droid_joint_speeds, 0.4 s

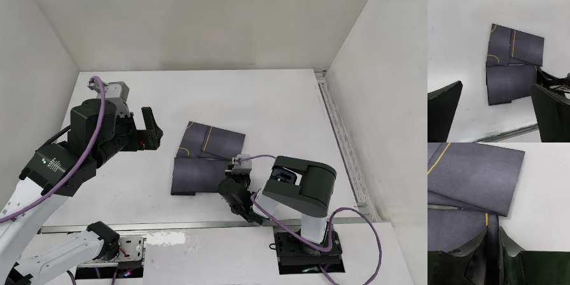R joints 63 109 21 57 60 29, 266 -96 21, 96 -2 -27, -2 -100 -2, 12. L joints -35 54 68 -45 -13 -25, 249 168 309, 82 -27 -51, -16 -96 25, 86. Camera -107 2 856, 50 -3 -87, -3 -100 1

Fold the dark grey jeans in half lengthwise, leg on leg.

[0.13, -0.94, 0.36, -1.43, 0.05, 0.17, 1.00, 0.00, 0.00, 0.00, 0.00, 0.00, 0.00, 0.01]
